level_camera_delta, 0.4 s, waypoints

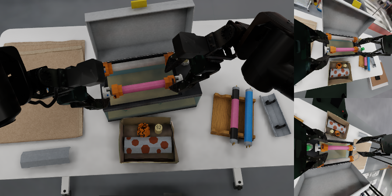R 60 651 354, -55 83 4, -19 -17 97, 45. L -124 647 317, 44 83 34, 18 29 -94, 51. Camera 824, -1 91 41, 100 1 0

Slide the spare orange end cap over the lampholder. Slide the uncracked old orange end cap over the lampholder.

R518498513476502493501 L500501500500500500502
